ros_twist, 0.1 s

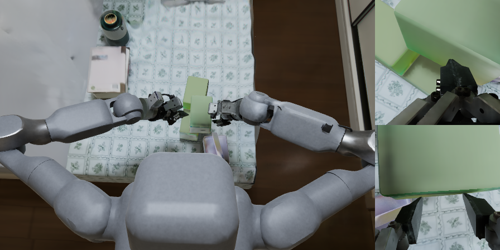R 407 -89 248, 23 36 -91, 97 1 25, 50. L 402 18 240, 22 -65 -73, -90 -42 10, 0. Camera 19 -7 1353, 29 2 -96, 5 -100 0

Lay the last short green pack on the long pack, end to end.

right_twist: {linear: {x: -0.079, y: 0.129, z: -0.044}, angular: {x: -0.02, y: -0.05, z: -0.31}}
right_gripper: {position: 0.050}
left_twist: {linear: {x: -0.041, y: 0.126, z: -0.047}, angular: {x: 0.01, y: 0.02, z: -0.36}}
left_gripper: {position: 0.000}
